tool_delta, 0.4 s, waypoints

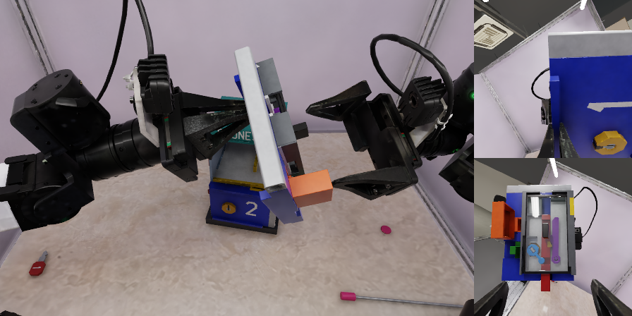R 111 223 291, -95 -14 -29, -20 -44 87, 92. L 10 175 284, 95 -32 4, 18 44 -88, 7. Camera 664, 0 65 76, 100 0 0

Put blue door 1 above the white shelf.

R493495493500499502501 L500500500500500500493
